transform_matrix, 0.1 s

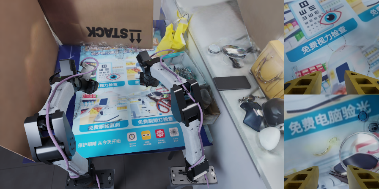R 469 -57 75, 34 -3 -94, -16 -99 -2, 34. L 416 235 151, 59 -28 -76, -41 -91 1, 27. Camera -114 12 837, 56 -3 -83, -4 -100 1
right matrix: 0.929 -0.157 0.335 0.469 -0.156 -0.987 -0.030 -0.057 0.336 -0.025 -0.942 0.075; gripper: 0.034
left matrix: 0.696 -0.415 0.586 0.416 -0.308 -0.910 -0.278 0.235 0.649 0.013 -0.761 0.151; gripper: 0.027

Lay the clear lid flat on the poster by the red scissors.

right matrix: 0.933 -0.174 0.315 0.471 -0.163 -0.985 -0.064 -0.065 0.321 0.009 -0.947 0.048; gripper: 0.042
left matrix: 0.696 -0.414 0.587 0.416 -0.308 -0.910 -0.277 0.235 0.649 0.013 -0.761 0.151; gripper: 0.028
